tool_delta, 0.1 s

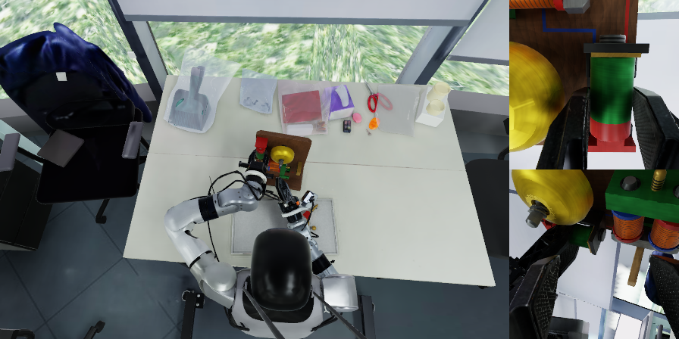R 71 860 351, -38 -37 85, -6 93 37, 60. L 13 794 414, 18 30 94, -98 -1 19, 26. Camera 1038, -1 91 41, 100 1 0

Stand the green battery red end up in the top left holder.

R500500500500500500501 L498500502500500500486
